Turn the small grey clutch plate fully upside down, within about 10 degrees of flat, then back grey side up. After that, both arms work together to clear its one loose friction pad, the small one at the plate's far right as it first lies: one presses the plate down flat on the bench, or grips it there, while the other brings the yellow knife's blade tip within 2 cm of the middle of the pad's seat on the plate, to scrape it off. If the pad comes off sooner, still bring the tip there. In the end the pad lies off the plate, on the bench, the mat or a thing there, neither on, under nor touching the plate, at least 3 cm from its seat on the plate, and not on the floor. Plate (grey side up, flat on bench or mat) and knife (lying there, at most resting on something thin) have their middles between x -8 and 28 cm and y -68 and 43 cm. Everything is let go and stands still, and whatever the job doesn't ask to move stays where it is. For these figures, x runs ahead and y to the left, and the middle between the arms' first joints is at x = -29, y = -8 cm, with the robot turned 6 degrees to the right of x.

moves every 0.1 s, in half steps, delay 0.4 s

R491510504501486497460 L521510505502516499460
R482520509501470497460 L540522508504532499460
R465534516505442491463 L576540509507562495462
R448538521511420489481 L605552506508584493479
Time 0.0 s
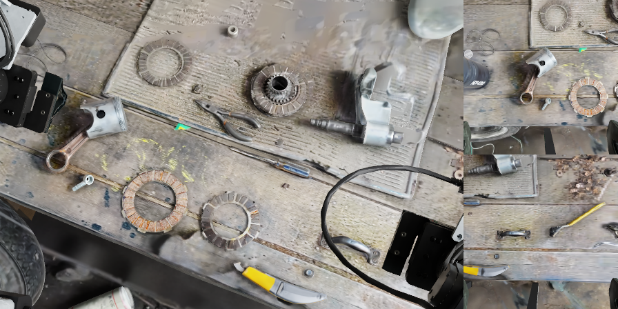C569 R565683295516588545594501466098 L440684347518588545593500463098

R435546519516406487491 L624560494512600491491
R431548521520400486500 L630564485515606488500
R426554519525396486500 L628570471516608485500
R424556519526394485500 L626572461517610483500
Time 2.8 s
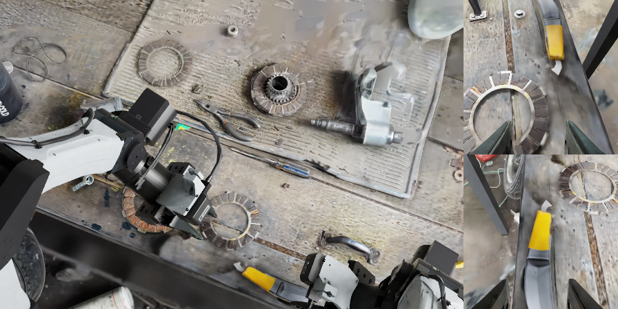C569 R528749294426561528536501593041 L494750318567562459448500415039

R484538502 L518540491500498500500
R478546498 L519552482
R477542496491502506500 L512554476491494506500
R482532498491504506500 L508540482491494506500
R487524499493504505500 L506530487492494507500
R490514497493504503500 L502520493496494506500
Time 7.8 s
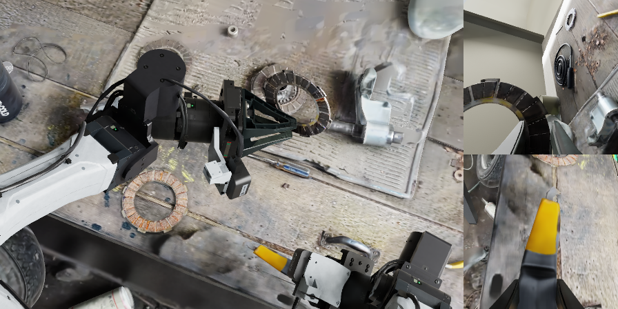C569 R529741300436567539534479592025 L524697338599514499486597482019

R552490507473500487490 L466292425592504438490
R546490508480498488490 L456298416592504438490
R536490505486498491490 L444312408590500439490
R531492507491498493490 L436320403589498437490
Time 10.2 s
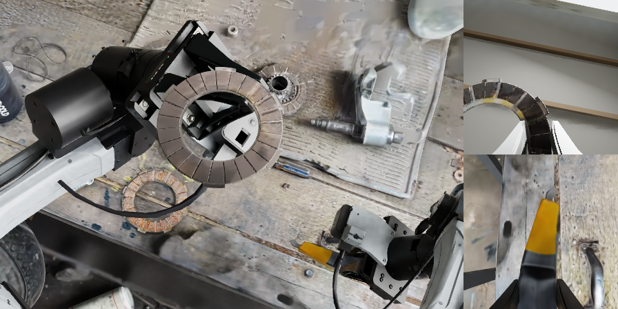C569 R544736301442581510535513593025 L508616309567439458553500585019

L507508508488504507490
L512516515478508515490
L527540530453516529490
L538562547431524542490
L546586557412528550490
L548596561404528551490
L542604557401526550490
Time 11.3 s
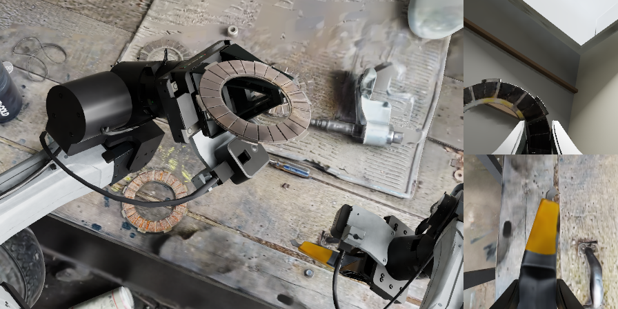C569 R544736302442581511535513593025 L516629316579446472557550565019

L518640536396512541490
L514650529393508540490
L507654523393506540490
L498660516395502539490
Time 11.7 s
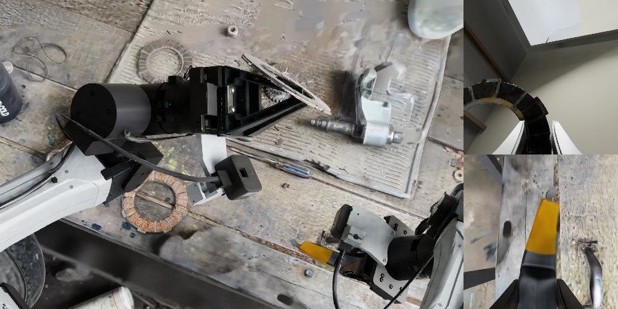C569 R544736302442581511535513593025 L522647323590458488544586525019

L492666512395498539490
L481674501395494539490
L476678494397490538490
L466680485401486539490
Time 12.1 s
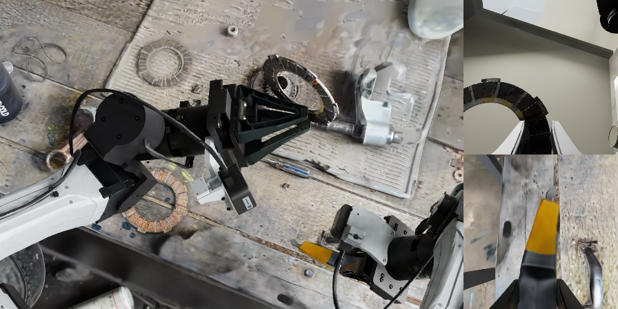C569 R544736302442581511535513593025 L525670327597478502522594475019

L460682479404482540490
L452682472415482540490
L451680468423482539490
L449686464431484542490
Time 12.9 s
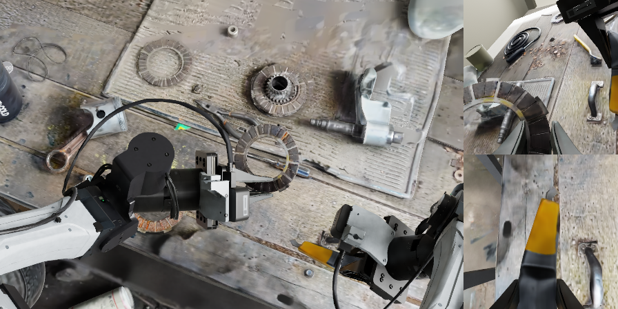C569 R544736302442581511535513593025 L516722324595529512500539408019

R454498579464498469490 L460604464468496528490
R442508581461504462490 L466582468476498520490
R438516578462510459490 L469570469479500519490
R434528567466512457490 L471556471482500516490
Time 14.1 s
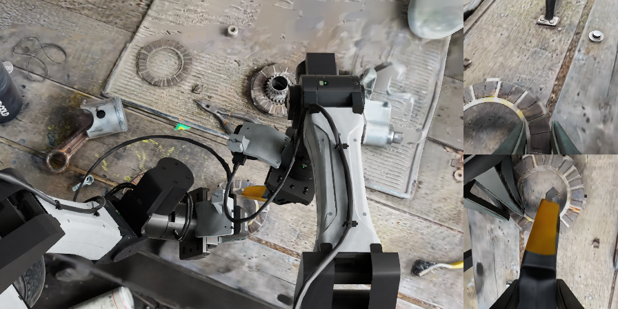C569 R520735328477596485533522592025 L508757319581559504502505400019

R497524499491500493490 L490512485493502503490
R497522499491500495490 L496504489
R497524497491500495490 L496506489
R497524497491500495490 L494506491
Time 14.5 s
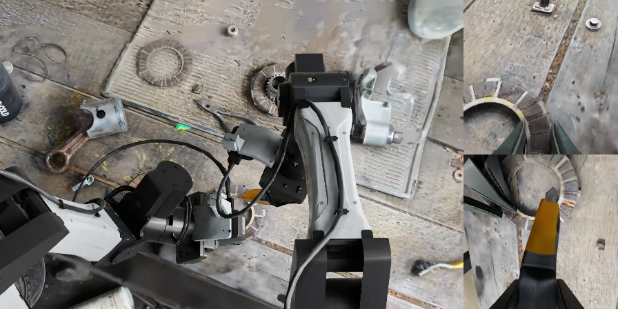C569 R520739328480596482537525590025 L506760317579561503501503400019

R497520497494500496490 L495506493
R499510498 L496504495
L496504495
L496504495
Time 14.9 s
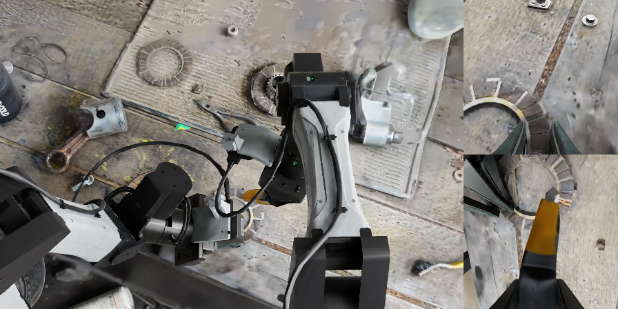C569 R520740328481596480537525589025 L506760316579562502501501400019

L496504495
L496504495
L497504497
L497504497
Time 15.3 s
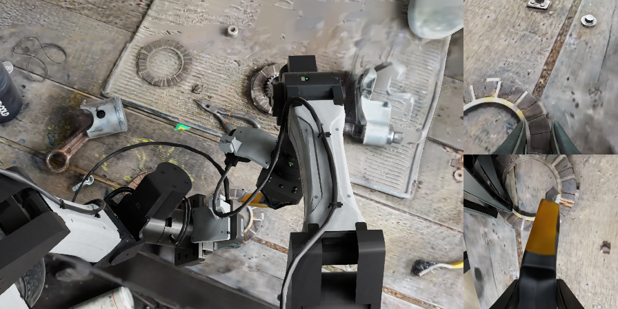C569 R520741328483596478537527589025 L506760316579561501501501400019

L499504496
L499502496
L497502499
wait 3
R499502503 L499502498
R498502507 L500502500
R498504507
R498506507
R498506505
R498506505
R498504505
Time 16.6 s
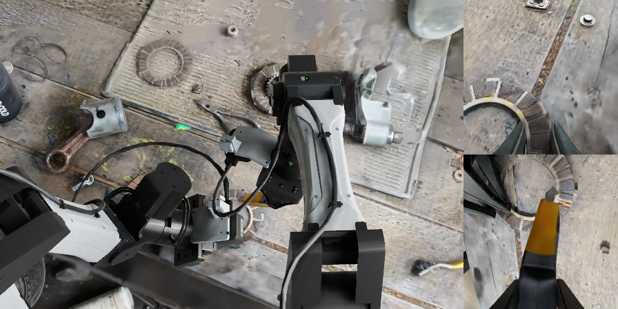C569 R520742328483596478537527589025 L506760316579561501501501400019

R500502504
R498502505
R498502505
R498502505
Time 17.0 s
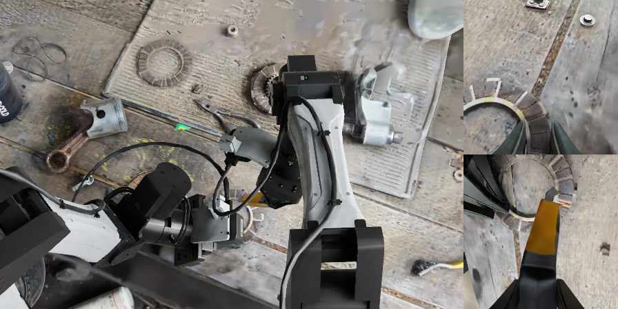C569 R520742328483596478537527589025 L506760316579561501501501400019

hold
hold
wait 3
R499502498
R499502498
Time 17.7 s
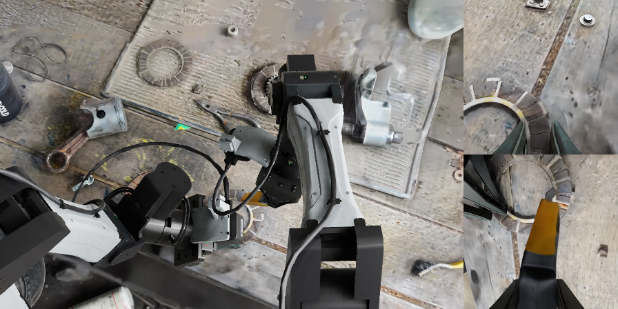C569 R519743329483596478537527589025 L506760316579561501501501400019

R500506496
R500508494
R500510494
R500512489
R499512487
R500510485494500500490
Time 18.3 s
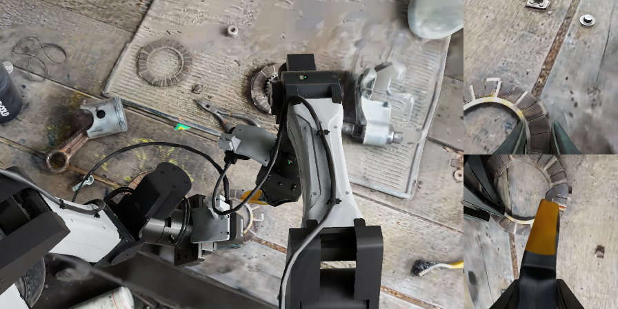C569 R519743330483596479537526589025 L506760316579561501501501400019

R500510483493500498490
R500510485493502498490
R501508487494502500490
R501508487
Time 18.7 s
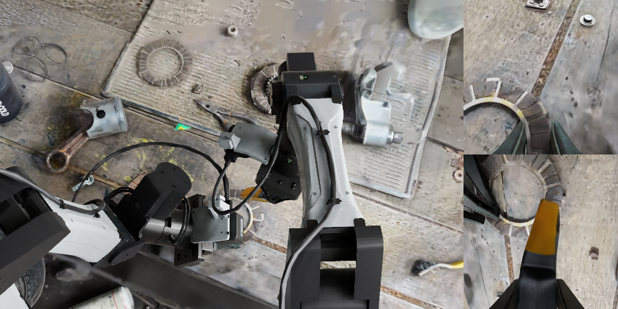C569 R519743331483597481537524590025 L506760316579561501501501400019

R501508487
R501508487
R500506489
R500506489
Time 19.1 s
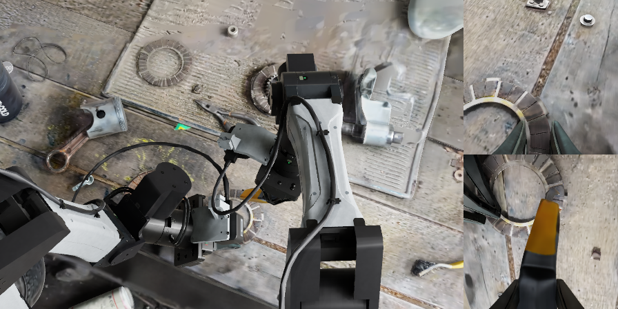C569 R519743330483597480538525589025 L506760316579561501501501400019

R500506489
R503506490
R503506490
R503506490
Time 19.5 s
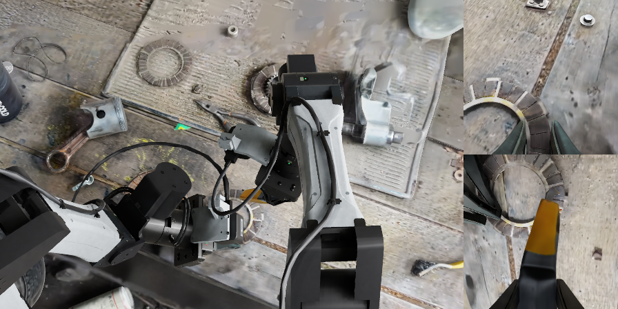C569 R519743330482596480538525589025 L506760316579561501501501400019

R503506490
R503506490
R501506491
R503506492
R503506492
R502504493
R502504493
R502504493
R502500493
R504496494499498498490
R504496494
R504496494
R502496495
R502496495
R502496495
R502496495
R502496495
R502496495
R502496495
R502496495
R502496495
R502496495
R502496495
R503496497
R501494497
R501488497502498499490
R502480499506498498490
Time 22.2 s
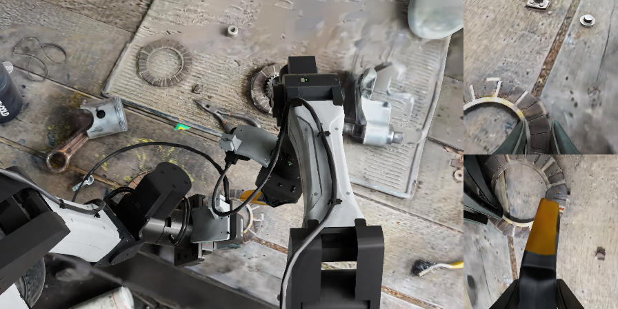C569 R519744329482596480539526588025 L506760316579561501501501400019

R502482499
R503482501506498498490
R500478515513498501490
R499478520515498500490
R500478517515498500490
R500478517515498500490
R500478517515498500490
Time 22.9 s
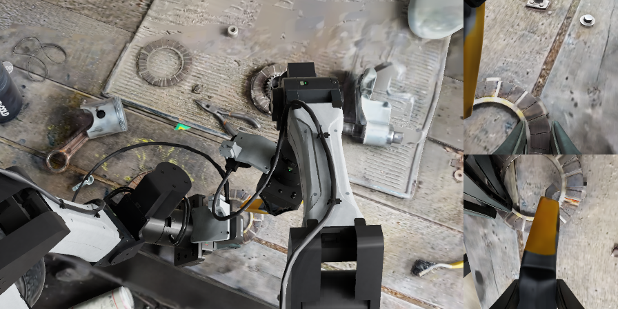C569 R520745326483595475539529587025 L506760316579561501501500400019

R501478519515498500490
R499478520513498501490
R499478520513498501490
R500478522513498501490
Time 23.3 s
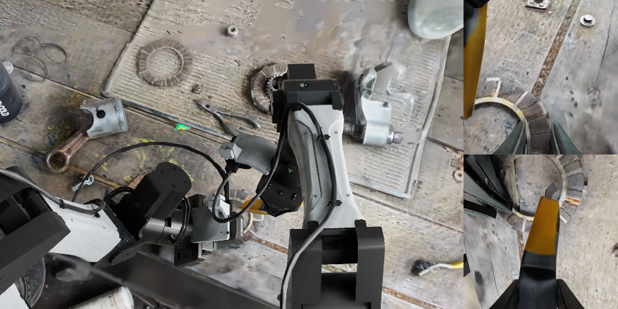C569 R520745326483596476539529588025 L506760316579561501501500400019

R499478520513498501490
R499478520513500499490
R501478519513500499490
R500478515509500501490
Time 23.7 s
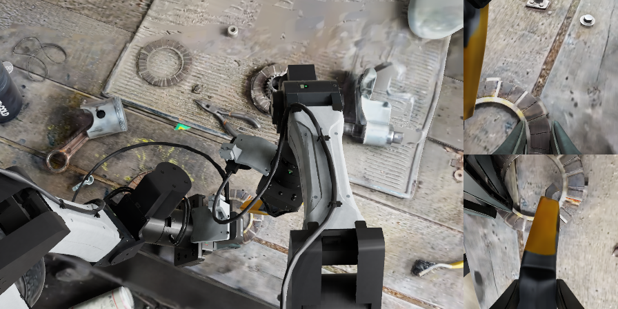C569 R520745326483596477538528588025 L506760316579561501501500400019

R501482513509502501490
R500486511507502502490
R499490509
R500496504
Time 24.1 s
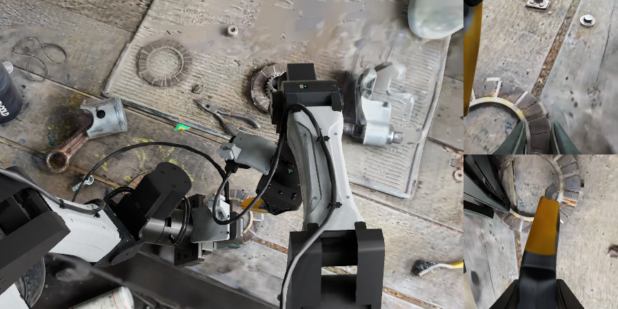C569 R520744327484596479538526589025 L506760316579561501501500400019

hold
hold
hold
R501504502
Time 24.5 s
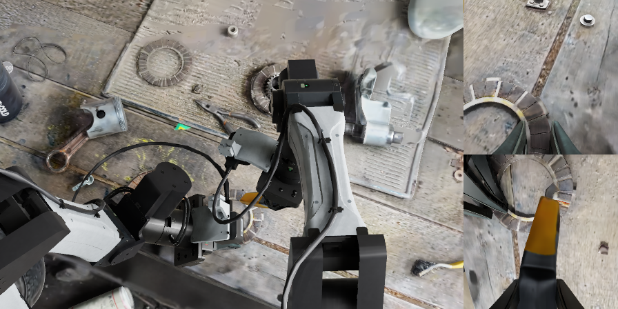C569 R520742328483597482537523590025 L506760316579561501501500400019

R503508503497500499490
R503512501
R502516499
R503522497493500498490
R502524495491500499490
R502524495491500499490
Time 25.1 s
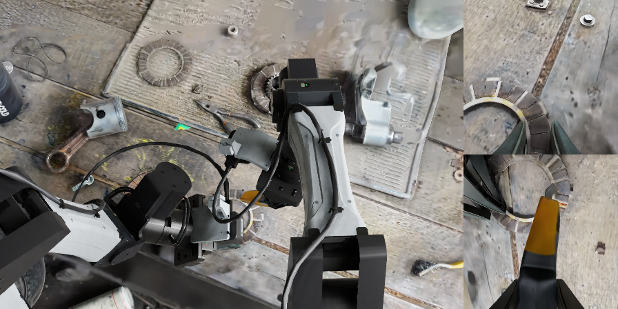C569 R520742328483597483537522590025 L506760316579561501501500400019

R502524495491500499490
R502524495491500499490
R502524495491500499490
R502524495491500499490
R502520493493500498490
R502510495
R502506495
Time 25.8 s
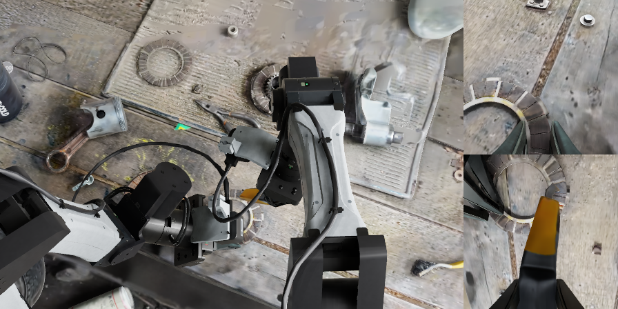C569 R520742329483597483537522590025 L506760316579561501501500400019

R502506495
R502504495
R502504495
R503504497
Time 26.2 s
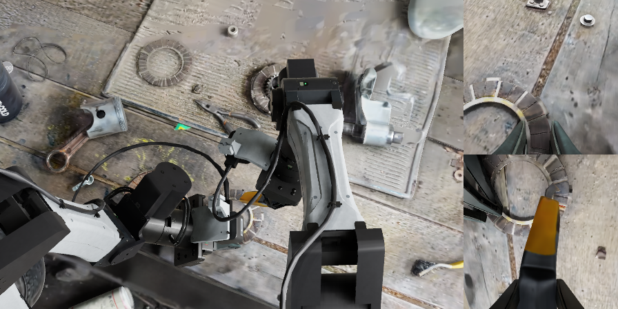C569 R520744329483597481537524590025 L506760316579561501501500400019

R503504497
R503504497
R503504497
R502504495
R500504496
R500504494
R500502494496500501490
R501502491
R498500490
R500502489496500500490
R503502490
R503502490
R503502490
R500500496
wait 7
R499502498
R500502500
R500502504
R501500514
R502498521
R503498525
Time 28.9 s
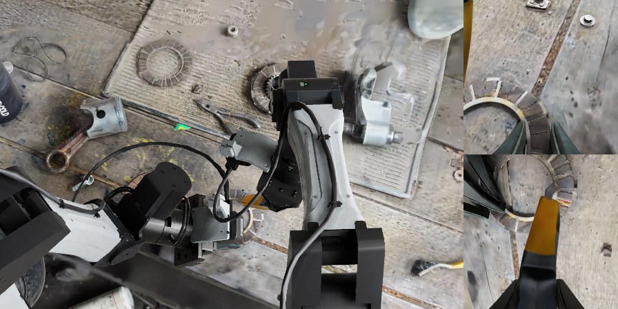C569 R520745327484596478538526589025 L506760316579561501501500400019

R505500530
R505500535506500498490
R507500540507500497490
R511500545509502496490
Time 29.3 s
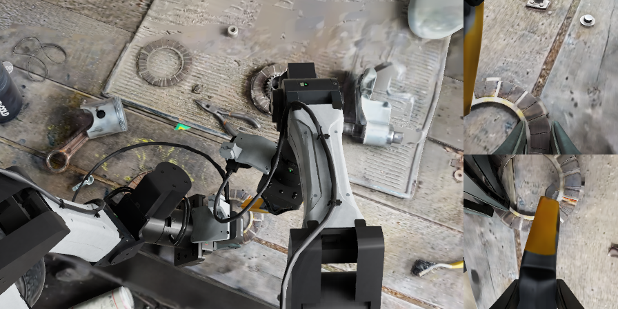C569 R520745327484596476537528588025 L506760316579561501501500400019

R513502551512502497490
R516502552512502497490
R520502557514504497490
R520500563516504496490
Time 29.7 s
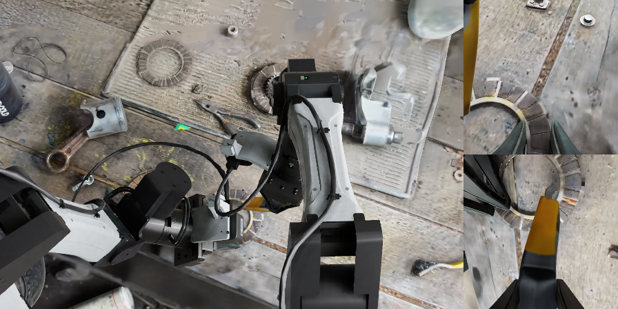C569 R520745327483595473536531588025 L506760316579561501501500400019

R522500567517506495490
R524500566519506493490
R524498561520508492490
R524498561522508491490
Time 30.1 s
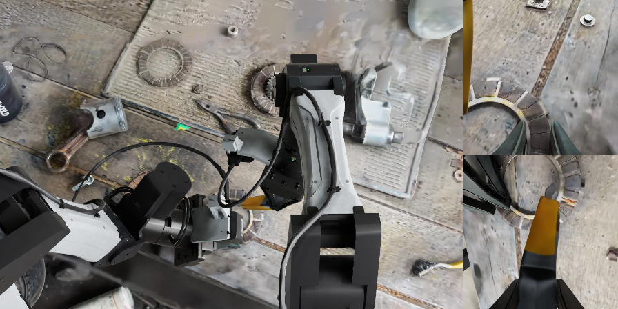C569 R520745328482594470534535587025 L506760316579561501501500400019

R523498560522510491490
R523498560522510491490
R523498558522510491490
R523498558524510490490
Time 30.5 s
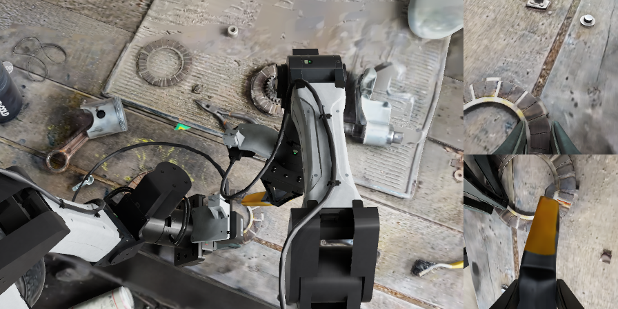C569 R521745330481593467532537587025 L506760316579561501501500400019

R523498558524510490490
R523496558524512490490
R522498556522512491490
R523498553522512491490
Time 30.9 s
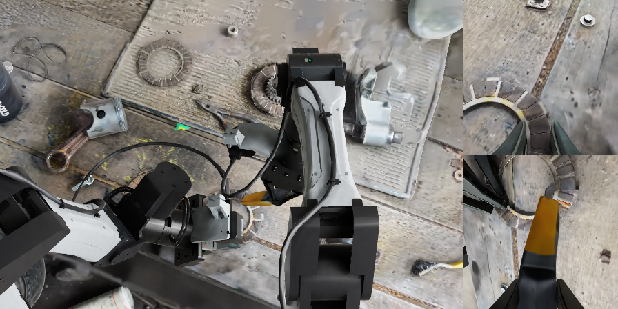C569 R521745330481592467532538587025 L506760316579561501501500400019

R522500551522512491490
R518502540516510492490
R503494497
R492496490
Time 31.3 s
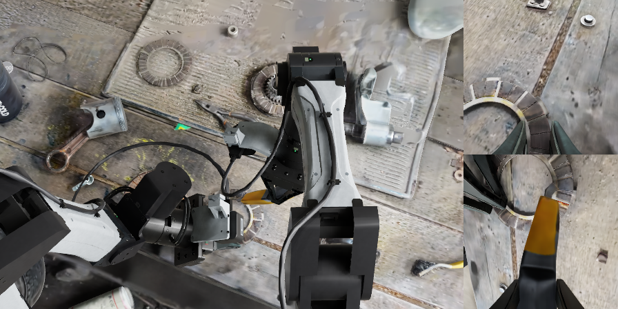C569 R521744331481593469532536588025 L506760316579561501501500400019

R491496493
R491496493
R491496495
R491498499
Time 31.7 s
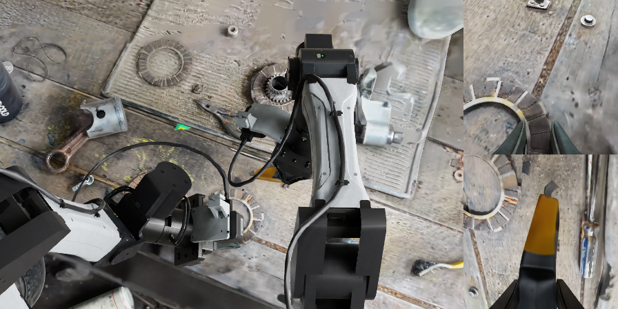C569 R526745339484597480540525588025 L506760316579561501501500400019

R491498499
R491498499
R494498500
hold
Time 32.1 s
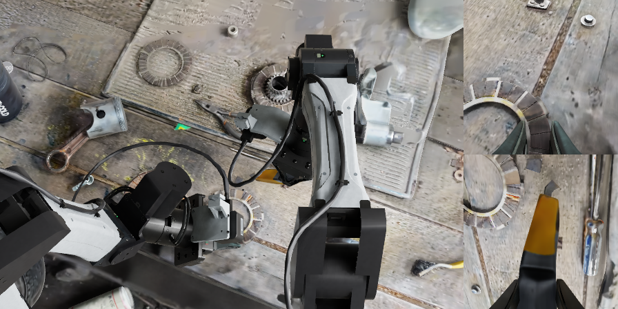C569 R526745338485597479540526588025 L506760316579561501501500400019

hold
hold
R498486501504500500490
R497474503507500502490
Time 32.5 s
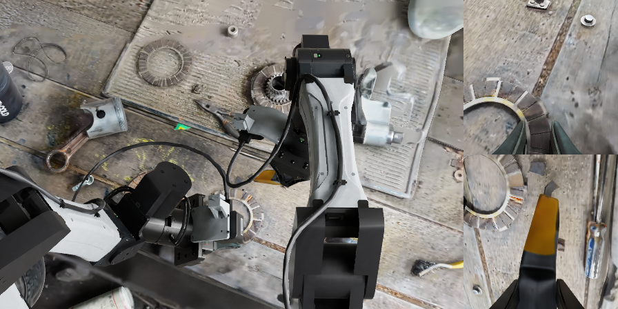C569 R525745338485597478539526589025 L506760316579561501501500400019

R498450505513500501490
R498428507520500501490
R508404510532498509490 L503496501
R519384510541496516490 L503490501503500497490
R550396502551488536490 L506486498
R582426491553480552490 L506480493504500494490
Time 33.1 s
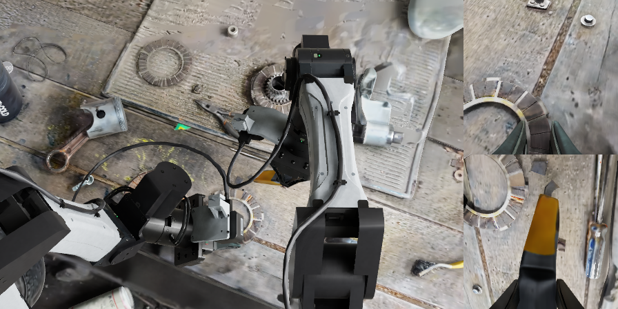C569 R525745338485596478538526589025 L506760316579561501501500400019

R603466479555474558490 L507480486506500493490
R598492476562468559490 L509478479506500493490
R567520474556468555490 L508482476
R542536477550472551490 L506486476500500496490
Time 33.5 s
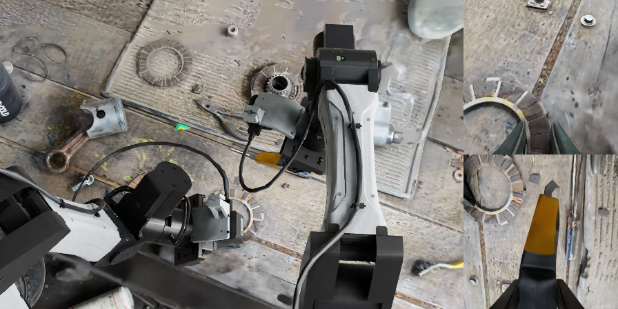C569 R529732340475597497533512594025 L506760316579561501501500400019

R516556481533480545490 L503492481
R502582482517488543490 L502496484499500498490
R492594480501494536490 L500500485
R487588477493498531490 L500502485498502501490
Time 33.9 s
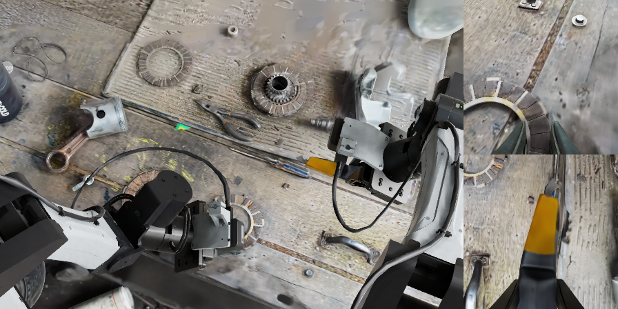C569 R550737335450585516525497597025 L506760313579562502501501400019

R489560483494502524490 L500502485
R490544487495504519490 L501500487
R491528488495504515490 L501500487
R494520490496504512490 L501500487
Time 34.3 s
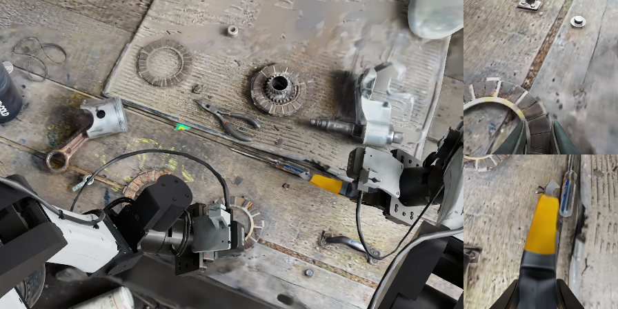C569 R551750332435574517519495598025 L506760313579562503502501400019

R494512491497506510490 L501500487
R495508493497506510490 L501500487
R495506493497506510490 L501500487
R498506494497506510490 L501500487
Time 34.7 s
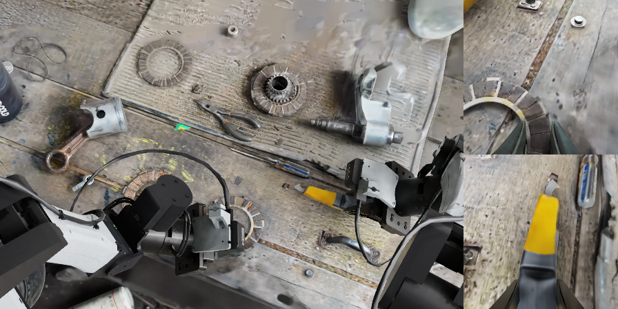C569 R550758331430570513518499598025 L506760313579562503503501400019

R498504494499506509490 L501500487
R498502494499506509490 L501500487
R498500494499506509490 L501500487
R498500494499506509490 L501500487
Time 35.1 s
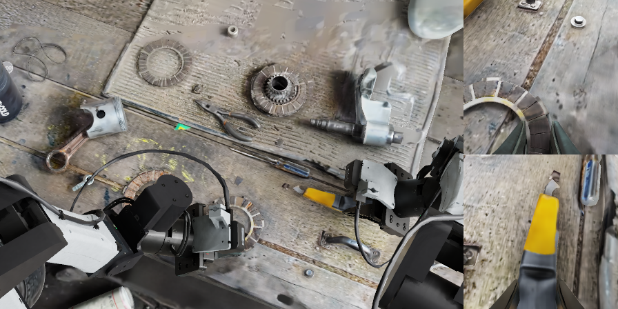C569 R550759331430570513518500598025 L506760313579562503503501400019

R498502494498506507490 L501500487
R496502495500504504490 L501500487
L501500487
L501500487
